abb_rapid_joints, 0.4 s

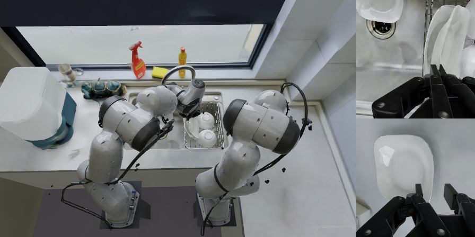R joints 5 8 -39 -149 -84 158 41, 362 -545 297, 4 -56 -83, -6 82 -56, 40. L joints -46 25 4 -117 2 136 135, 437 -120 286, -4 10 -99, 2 -99 -10, 4. Camera -147 -45 1421, 46 -1 -89, -2 -100 1
T_ROB_R: MoveAbsJ [4.6,8.2,-39.0,-149.3,-84.4,158.5,41.2], vmax, fine, tool0;
T_ROB_R: g_MoveTo 39.6;
T_ROB_L: MoveAbsJ [-45.8,25.4,4.3,-116.7,1.9,136.5,134.5], vmax, fine, tool0;
T_ROB_L: g_MoveTo 4.3;

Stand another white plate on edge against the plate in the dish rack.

T_ROB_R: g_MoveTo 40.2;
T_ROB_L: MoveAbsJ [-45.7,27.8,4.6,-117.1,2.7,140.4,134.3], vmax, fine, tool0;
T_ROB_L: g_MoveTo 0.0;
